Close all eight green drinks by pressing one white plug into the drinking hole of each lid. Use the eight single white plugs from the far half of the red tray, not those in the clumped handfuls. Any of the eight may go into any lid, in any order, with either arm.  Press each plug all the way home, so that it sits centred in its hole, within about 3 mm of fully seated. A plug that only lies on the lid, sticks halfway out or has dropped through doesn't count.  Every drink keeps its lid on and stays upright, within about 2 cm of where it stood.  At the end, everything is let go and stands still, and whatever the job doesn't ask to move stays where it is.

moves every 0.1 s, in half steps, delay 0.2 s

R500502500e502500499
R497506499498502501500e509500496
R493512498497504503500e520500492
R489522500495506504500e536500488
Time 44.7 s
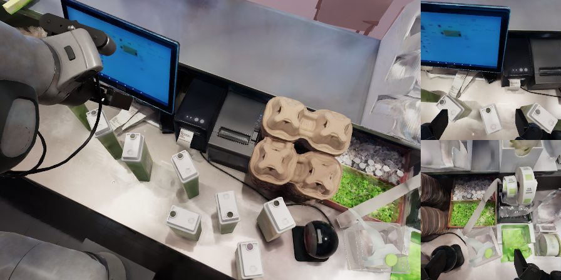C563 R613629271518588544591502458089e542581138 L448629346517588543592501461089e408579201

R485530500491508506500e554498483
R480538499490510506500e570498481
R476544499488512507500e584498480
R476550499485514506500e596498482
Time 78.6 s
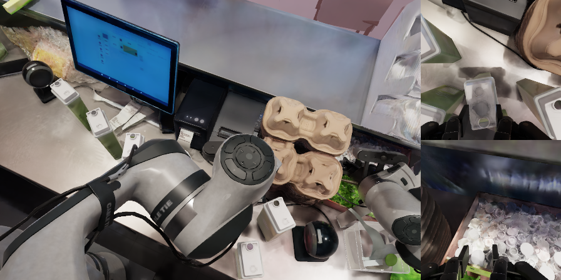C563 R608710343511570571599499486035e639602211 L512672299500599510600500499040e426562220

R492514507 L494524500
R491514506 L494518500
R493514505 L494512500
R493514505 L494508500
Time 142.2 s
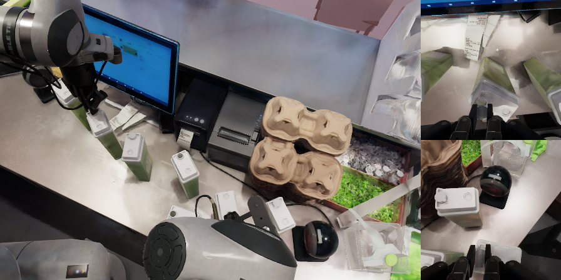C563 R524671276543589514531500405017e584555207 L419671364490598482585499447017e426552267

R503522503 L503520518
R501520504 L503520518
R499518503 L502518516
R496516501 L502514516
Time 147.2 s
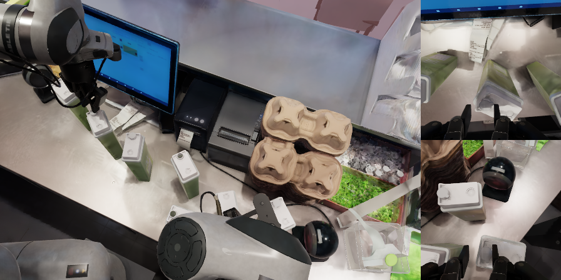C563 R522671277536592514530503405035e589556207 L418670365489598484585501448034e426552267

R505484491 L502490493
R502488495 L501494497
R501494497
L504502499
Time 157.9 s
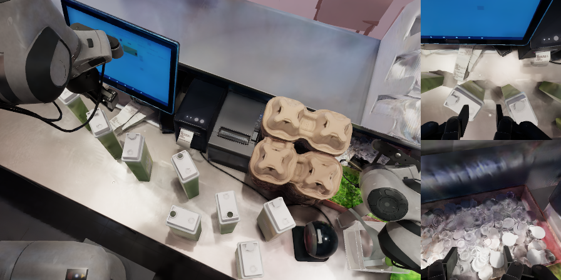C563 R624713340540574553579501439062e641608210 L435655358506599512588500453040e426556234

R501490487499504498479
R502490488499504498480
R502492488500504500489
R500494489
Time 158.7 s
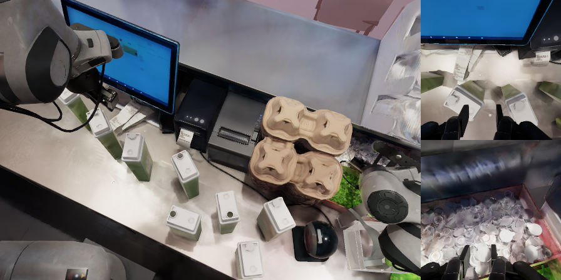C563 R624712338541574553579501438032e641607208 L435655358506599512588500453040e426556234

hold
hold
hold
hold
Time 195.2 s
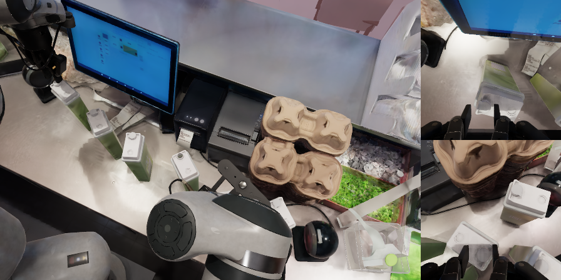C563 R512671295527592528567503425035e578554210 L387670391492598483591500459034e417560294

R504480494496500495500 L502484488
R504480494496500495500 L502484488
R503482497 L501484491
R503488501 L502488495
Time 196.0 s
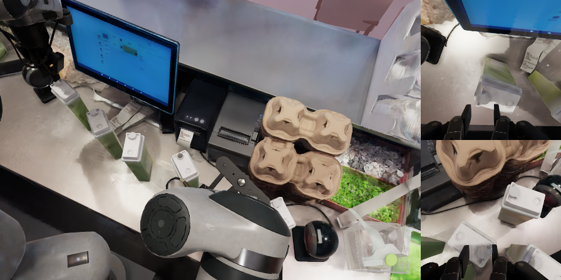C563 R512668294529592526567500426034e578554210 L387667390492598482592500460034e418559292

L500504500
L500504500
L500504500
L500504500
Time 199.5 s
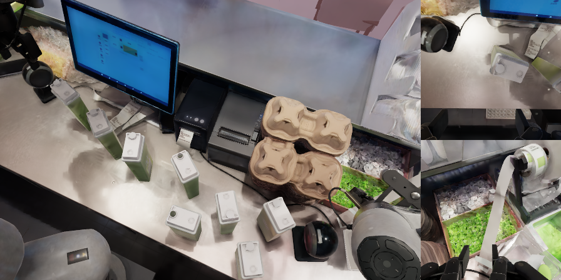C563 R600674301544579542568501427034e620578175 L377651386493598482591499459089e417557287

R550584639500480494500
R543574627503484490500
R539566616506488489500
R534562603513492489500
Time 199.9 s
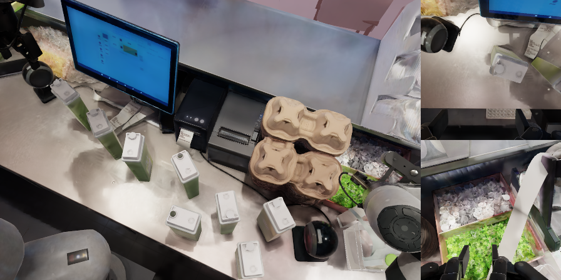C563 R609687318540581544574500433034e624579191 L377651386492598482591500459089e417557287

R529560596515494490500
R524560589520496490500
R521562586520496490500
R518562579519498493500
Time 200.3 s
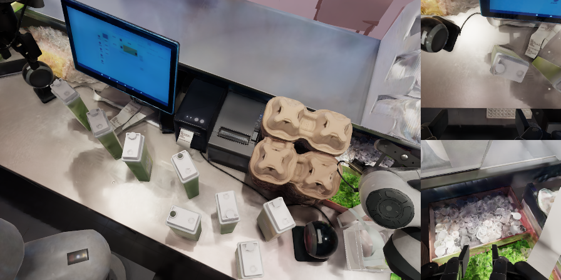C563 R616694330545575549576497435034e627582206 L377651386492598482591500459089e417557287

R520564572517500493500
R520562561515504494509
R521558554513506495509
R519554542509510496517
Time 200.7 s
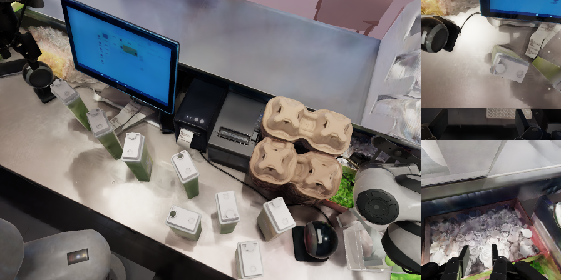C563 R621700339548568555576498435036e630588213 L377651386492598482591500459089e417557287

R519548533507510497509
R518542523506512500508
R517538517504512500500
R518536508503514501511
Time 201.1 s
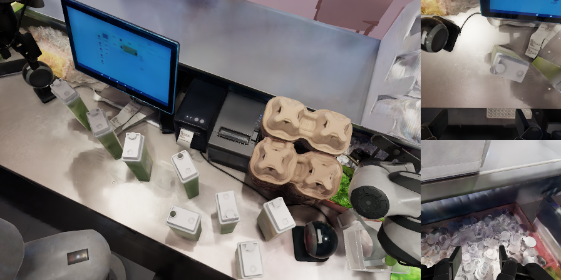C563 R625704342552566554573499431053e633593217 L377651386492598482591500459089e417557287

R519534503501514502511
R518534497501512502518
R520534492498512501509
R521534488498512501515
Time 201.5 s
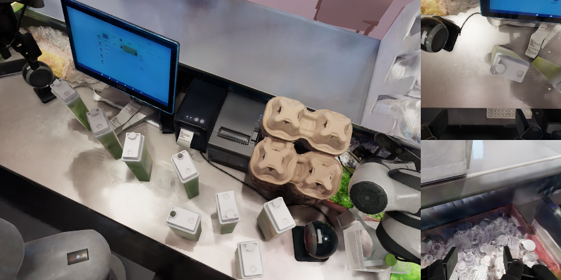C563 R628705343554566552569500428065e634596218 L377651386492598482591500459089e417557287

R518534486496512501507
R509530490499510503508
R505526491499508503500
R501524491501506502508
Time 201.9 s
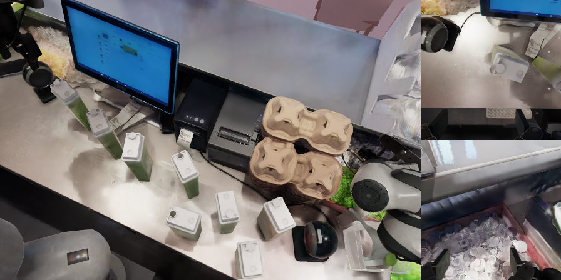C563 R632707341557566549566499425080e634596218 L377652386492598482591500459089e417557287

R500522489501504502506
R497522488501502502505
R496522489
R492522490
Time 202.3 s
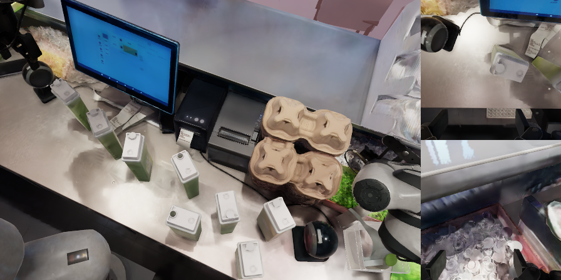C563 R634707340557566548564499423087e634596218 L377652386492598482591500459089e417557287

R488522492
R485522495
R485522495
R487518499
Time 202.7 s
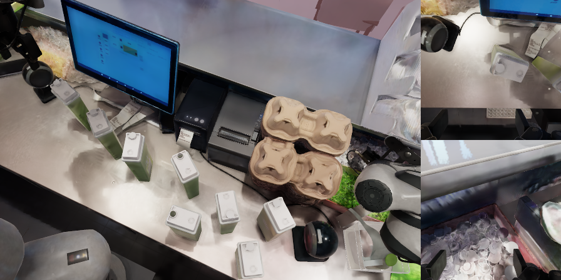C563 R635708339558567547564499423088e634596217 L377652386492598482591500459089e417557287

R490512502
R492506507
R497502508
R498500507
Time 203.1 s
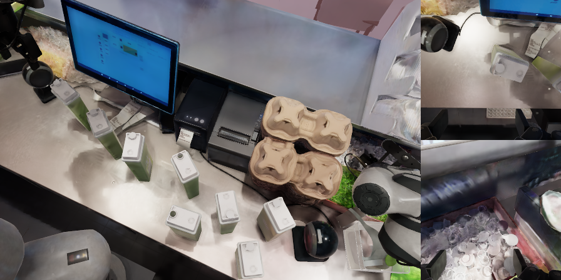C563 R633710338557567547564500423088e635597217 L377652386492598482591500459089e417557287

R502498506
R506498504
R506498504
R505498502
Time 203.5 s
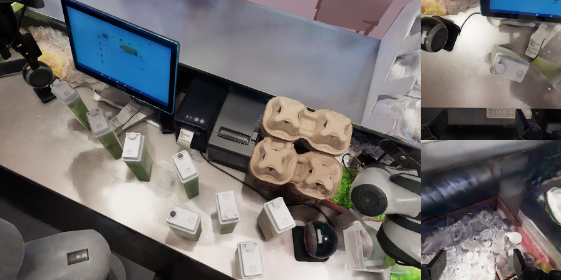C563 R632710339556567548565501424088e635597218 L377652386492598482591500459089e417557287

hold
hold
hold
hold
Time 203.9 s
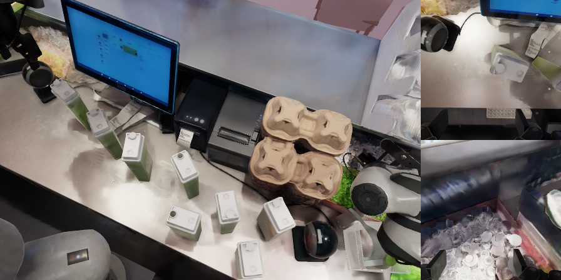C563 R633710339557567548564500423088e635597218 L377652386492598482591500459089e417557287

R500506500
R500510500
R500516500
R498518501
R498514501
R499510503
R498508501
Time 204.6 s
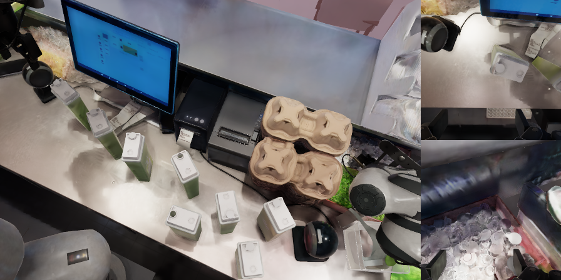C563 R633712339558566548564499424088e635598219 L377652386492598482591500459089e417557287

R498508501
R498508505
R495508510
R495508515
R494508517
R494510517
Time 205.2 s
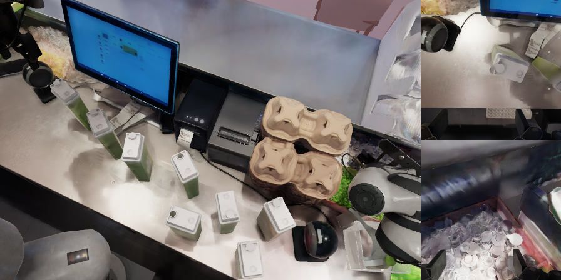C563 R633712341558566548564500423088e635599220 L377652386492598482591500459089e417557287

R494510517
R494510513
R495510509
R496502501
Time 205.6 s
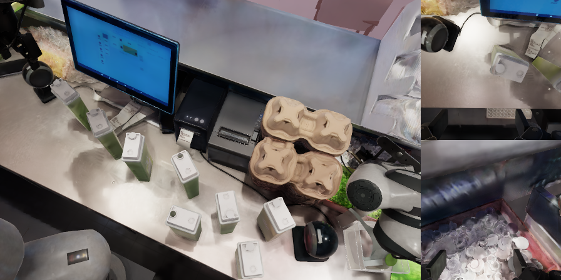C563 R633712343558566549564500423088e635600221 L377652386492598482591500459089e417557287

R497492499
R498490494
R497486493
R497486493
R497486493
R504488483
R509490475
R515492468
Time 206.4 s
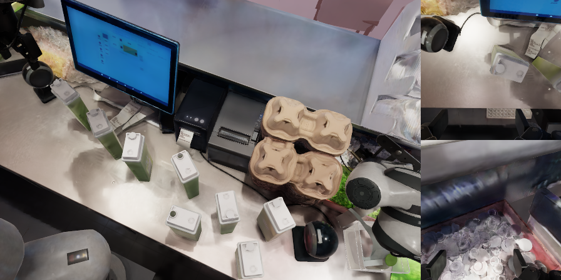C563 R633711344558566548564500423088e635600221 L377652386492598482591500459089e417557287

R516494464
R507494469
R500490478
R494488485498494501500
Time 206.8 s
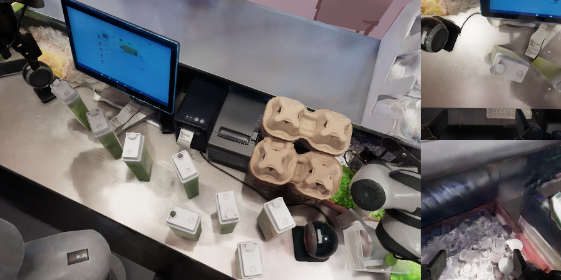C563 R636712340559566547562500421088e635600219 L377652386492598482591500459089e417557287

R492486490498494501500
R493486492498494501500
R494486491498494501500
R496488491
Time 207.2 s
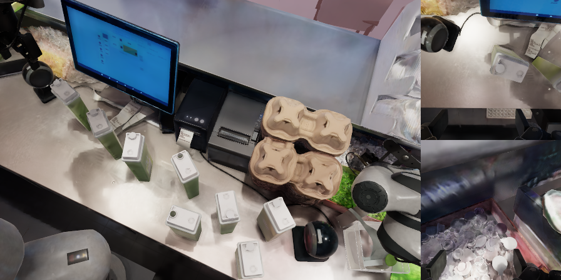C563 R636712340559566547562500422088e636600218 L377652386492598482591500459089e417557287

R499492492
R500496494
R499498496
hold
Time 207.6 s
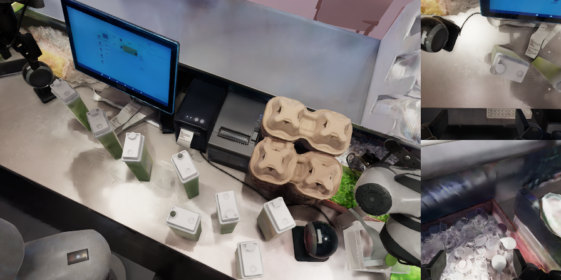C563 R636710338557567548564500423088e636598216 L377652386492598482591500459089e417557287

hold
hold
hold
hold
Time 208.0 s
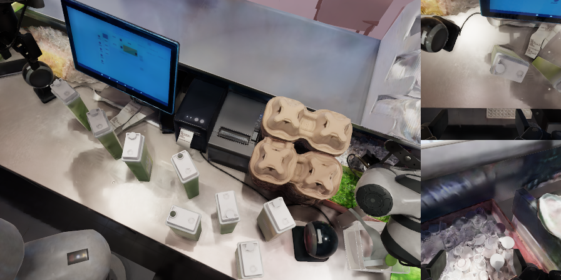C563 R636710338557567547564500423088e635598216 L377652386492598482591500459089e417557287

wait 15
R503508501
R504512505
R505516507
R506518509
R506518509
R506516509
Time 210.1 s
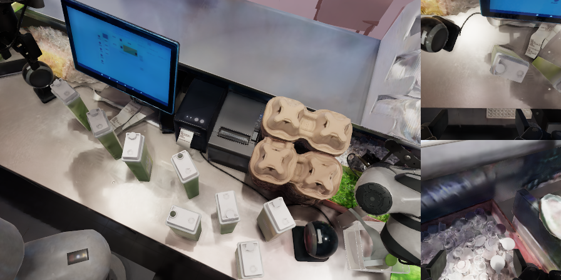C563 R636711339558567547564499423088e635598217 L377652386492598482591500459089e417557287

R500514506
R498512505
R494508502
R494506502
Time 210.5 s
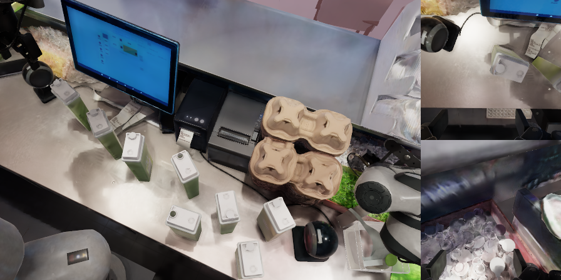C563 R637712339558567547563499423088e635598218 L377652386492598482591500459089e417557287

R494504500503498501493
R493502498503498501493
R490500497503498501487
R490498495503498501493
R488496496503498501485
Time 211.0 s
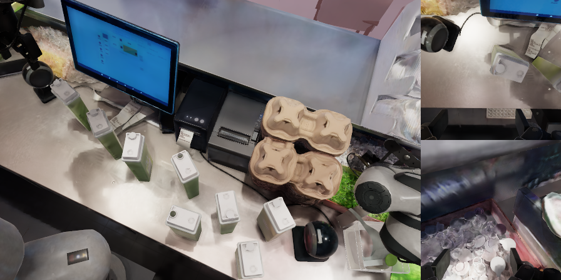C563 R637712339558567547563499423079e635599218 L377652386492598482591500459089e417557287

R487496494503498501491
R487494494503498501481
R486492492503500501488
R489492494503500501470
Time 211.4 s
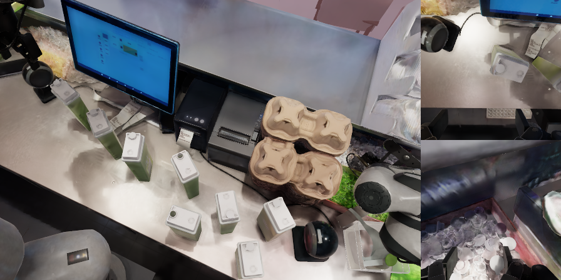C563 R636712339557567547564499423057e635599218 L377652386492598482591500459089e417557287

R491492493503500501479
R493494492503500501480
R493494492503500501489
R493494492
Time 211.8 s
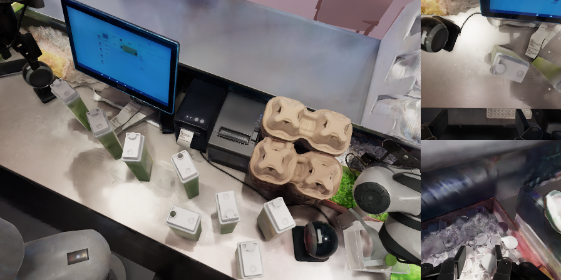C563 R636712339557567547564499423033e635598218 L377652386492598482591500459089e417557287

R494494491
R495496493
R498496494
R501498497
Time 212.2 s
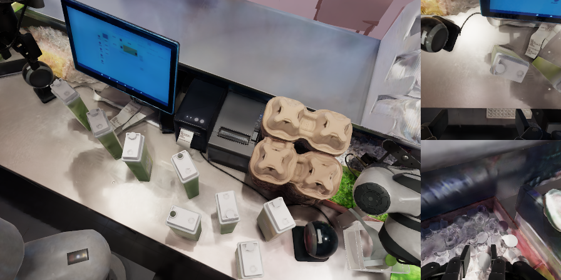C563 R635712339557568547564500423031e635598217 L377652386492598482591500459089e417557287

R504498500
R505498502
R505498502
R503500503
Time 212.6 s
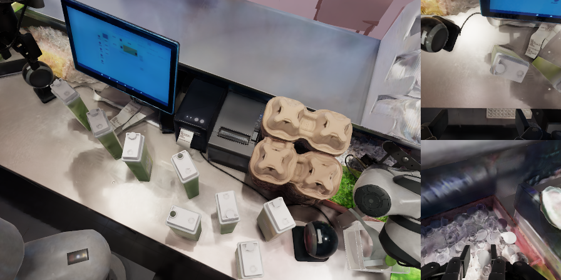C563 R634711338556567548564501423031e636598217 L377652386492598482591500459089e417557287

hold
R503500501499500498469
R501502502499500498469
R501502502500500500472
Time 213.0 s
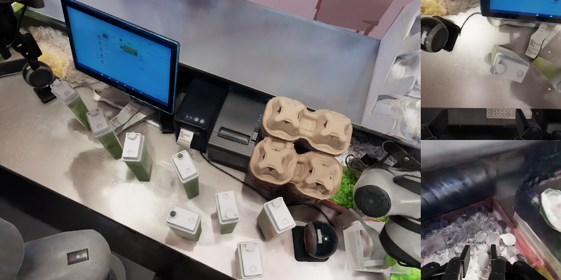C563 R635711338557567548564500423029e636598216 L377652386492598482591500459089e417557287

R494502502500500500481
R493502503499498503485
R493502503499498503485
R493504503499498503485
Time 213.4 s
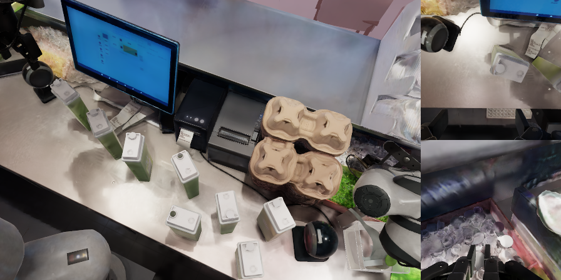C563 R636711338558566547564500423016e636598216 L377652386492598482591500459089e417557287

R494504502
R494504502
R494504502
R494504502
R494504502
R494504502
R496504501
R498504501
R498504501
R500504500
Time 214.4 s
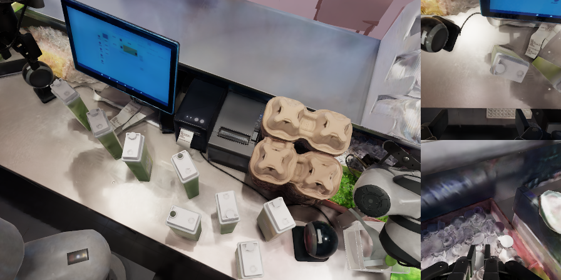C563 R635711338557567548564500423016e636598216 L377652386492598482591500459089e417557287

R500504500
R500504500
R502504499
R502504499
R501502497
R501500497
R501500497500502500527
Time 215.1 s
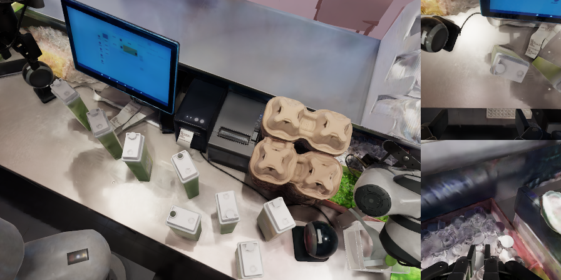C563 R635711338557567548564500424016e636598216 L377652386492598482591500459089e417557287

R501500497500502500527
R501500497500502500526
R506496498499502498518
R510494498500502496509
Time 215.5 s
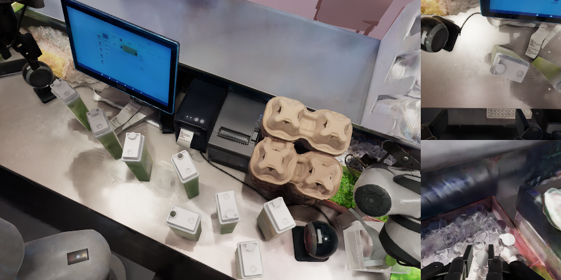C563 R634712338556568548565501424034e636599216 L377652386492598482591500459089e417557287

R513492499
R513490499
R513490499
R512492497
R510492498
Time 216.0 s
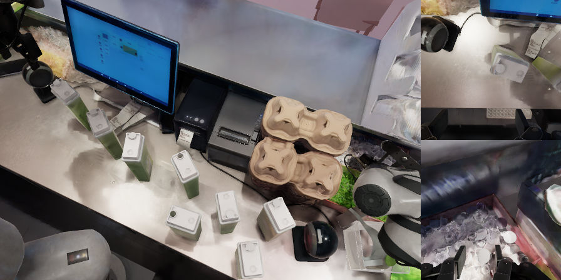C563 R634712339556568548564501424043e636599217 L377652386492598482591500459089e417557287

R507494497
R504494499
R502494499
R500496500
